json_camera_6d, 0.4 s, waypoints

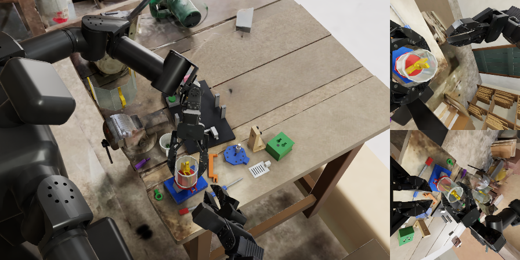R 49 178 1163, -25 -42 87, 65 -74 -17, 19. L -27 136 1224, -11 99 11, -99 -12 2, 68. Camera 1211, 0 -55 -84
{"right": {"position": [0.049, 0.178, 1.163], "rotation": [-0.717, -0.529, -0.454, 0.652, -0.739, -0.168], "gripper": 0.019}, "left": {"position": [-0.027, 0.136, 1.224], "rotation": [-0.034, 0.107, -0.994, -0.993, -0.115, 0.022], "gripper": 0.068}}

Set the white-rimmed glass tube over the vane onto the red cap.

{"right": {"position": [0.049, 0.179, 1.163], "rotation": [-0.714, -0.529, -0.459, 0.654, -0.738, -0.168], "gripper": 0.020}, "left": {"position": [-0.027, 0.137, 1.224], "rotation": [-0.035, 0.107, -0.994, -0.993, -0.116, 0.022], "gripper": 0.084}}
